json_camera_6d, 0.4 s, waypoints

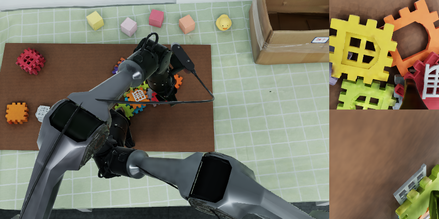R -121 7 996, 0 -44 90, -50 -78 -38, 0. L -6 -50 1015, 8 31 95, 52 80 -30, 37. Camera 971, 0 -34 -94
{"right": {"position": [-0.121, 0.007, 0.996], "rotation": [-0.865, 0.450, 0.222, -0.501, -0.776, -0.383], "gripper": 0.000}, "left": {"position": [-0.006, -0.050, 1.015], "rotation": [0.852, -0.515, 0.096, 0.518, 0.801, -0.300], "gripper": 0.037}}

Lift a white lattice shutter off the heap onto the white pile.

{"right": {"position": [-0.117, 0.012, 1.004], "rotation": [-0.861, 0.456, 0.224, -0.508, -0.785, -0.355], "gripper": 0.000}, "left": {"position": [-0.007, -0.050, 1.015], "rotation": [0.853, -0.513, 0.096, 0.516, 0.803, -0.298], "gripper": 0.018}}
